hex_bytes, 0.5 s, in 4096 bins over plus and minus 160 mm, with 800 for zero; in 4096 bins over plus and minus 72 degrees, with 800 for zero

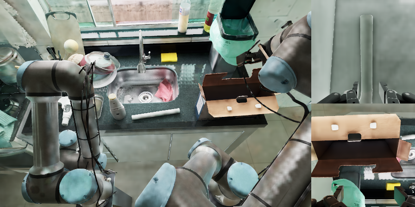R 342 498 480, -2 88 48, -100 -1 -3, 88. L -457 1072 337, -12 99 12, -98 -10 -15, 40. Camera 917, -2 85 53, 100 2 0

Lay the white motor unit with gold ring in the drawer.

8008008008008008000007F785879380081784B8C3
